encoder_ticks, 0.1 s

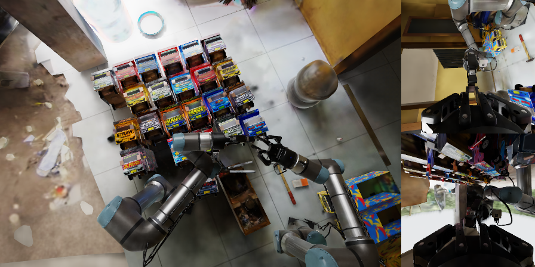R joints 106 -85 110 -215 -29 9, 383 107 557, 21 97 9, -98 21 0, 36. L joints 64 -105 121 -189 -136 -83, 388 131 563, 31 -95 -8, 2 9 -100, 17. Camera 199 297 1447, 18 5 -98, 25 -97 0
3254,1086,3295,-397,1722,2148,36,2781,849,3421,-107,497,1105,17

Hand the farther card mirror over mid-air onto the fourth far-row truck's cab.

3219,999,3391,-365,1716,2119,36,2842,844,3414,-72,464,1120,0
